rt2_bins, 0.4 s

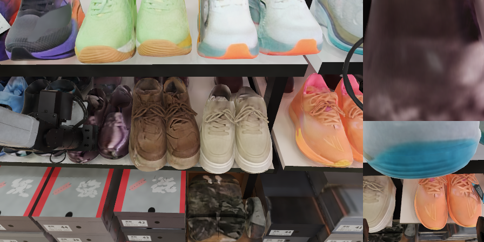R 274 -352 301, 83 1 -56, 0 -100 -1, 98. L 417 283 20, 68 0 -74, -1 -100 -1, 63. Camera -75 -16 546, 73 4 -68, 3 -100 -2

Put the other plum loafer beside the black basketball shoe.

0 128 128 128 128 128 128 0 120 127 127 128 132 127 46
